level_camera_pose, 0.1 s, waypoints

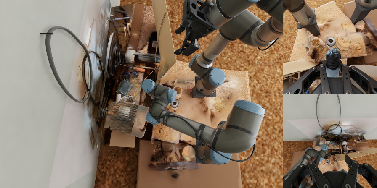R 137 583 361, -47 88 3, 8 1 100, 87. L 142 1186 294, 36 93 -1, -26 9 -96, 45. Camera 1403, 0 97 26, 100 0 0
R534646340453588503508501600087 L536796323536593499474509404045

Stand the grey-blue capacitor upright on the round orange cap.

L552798305556576534548504412006
